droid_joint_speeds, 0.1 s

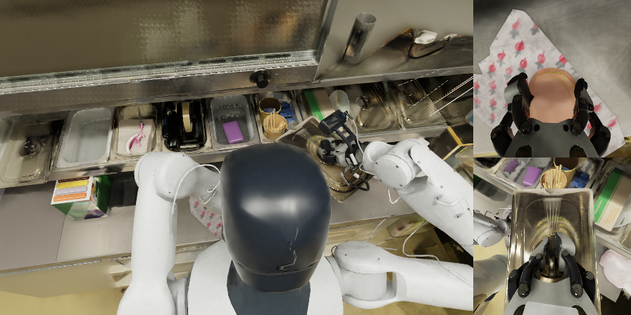R joints -40 29 85 -132 41 5 54, 342 -250 345, 66 38 -65, 49 -87 0, 9. L joints 138 99 -134 -111 -103 36 25, 380 -23 15, 54 -8 -84, -21 -98 -4, 85. Camera -76 64 1017, 53 -8 -84, -14 -99 0

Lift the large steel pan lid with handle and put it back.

[0.00, 0.00, 0.00, 0.00, 0.00, 0.00, 0.00, 1.00, -0.01, 0.03, -0.02, 0.02, -0.03, 0.04, 0.00, 0.10]
